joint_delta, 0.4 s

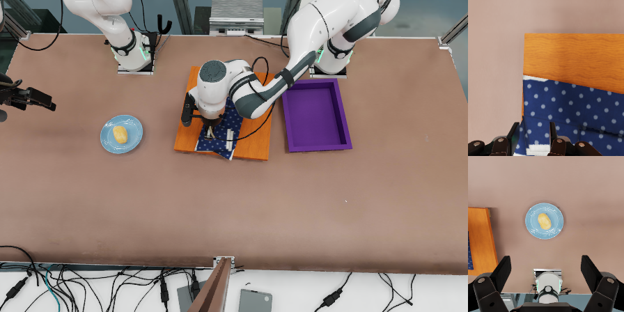R joints 3 1 -7 -93 2 87 -1, 532 -546 444, -13 5 -99, -4 -100 -4, 89. L joints -27 46 -33 -73 25 120 33, 492 -75 194, 5 -14 -99, -99 9 -6, 40. Camera 878 33 1050, -32 -1 -95, -2 100 -1

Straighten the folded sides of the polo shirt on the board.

R500500500500500500500501 L517592486530513600623501
